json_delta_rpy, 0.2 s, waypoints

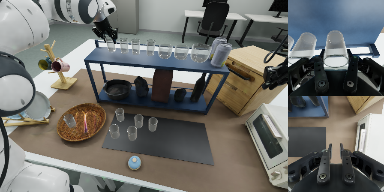R 438 -373 404, 26 2 -97, 5 -100 0, 22. L 695 368 415, 49 -2 -87, 3 100 0, 52. Camera -36 26 700, 72 13 -68, 19 -98 2

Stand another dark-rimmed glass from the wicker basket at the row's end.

{"right": {"position": {"x": 0.1, "y": -0.1, "z": 0.0}, "rotation": {"roll": 0.0, "pitch": 0.0, "yaw": -0.1}}, "left": {"position": {"x": 4.2, "y": -0.4, "z": -3.2}, "rotation": {"roll": 0.0, "pitch": -0.4, "yaw": -0.1}, "grip": 0.13}}
